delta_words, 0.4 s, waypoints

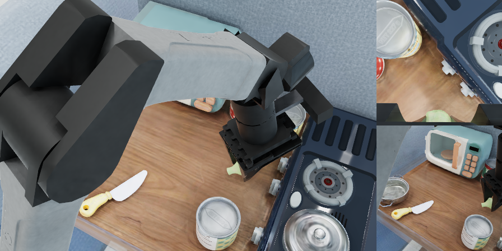R 88 584 340, 25 97 7, 41 -4 -91, 34. Camera 623, 0 81 59, 100 0 0

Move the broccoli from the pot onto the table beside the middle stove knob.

R left 3 down 16 away 5 tipaway 1 ccw 1 tipleft 1 close 4
